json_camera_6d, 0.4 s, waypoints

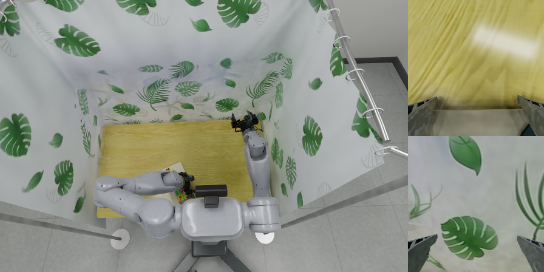R 200 -127 1275, -18 -73 66, 98 -16 9, 78. L -78 299 1409, 39 25 88, 42 81 -42, 78. Camera 1401, -1 -46 -89
{"right": {"position": [0.200, -0.127, 1.275], "rotation": [-0.041, -0.666, -0.745, 0.983, -0.162, 0.090], "gripper": 0.078}, "left": {"position": [-0.078, 0.299, 1.409], "rotation": [0.819, -0.535, -0.209, 0.420, 0.806, -0.417], "gripper": 0.078}}

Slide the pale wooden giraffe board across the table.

{"right": {"position": [0.200, -0.127, 1.275], "rotation": [-0.041, -0.666, -0.745, 0.983, -0.162, 0.090], "gripper": 0.078}, "left": {"position": [-0.130, 0.323, 1.397], "rotation": [0.837, -0.505, -0.213, 0.385, 0.819, -0.426], "gripper": 0.078}}
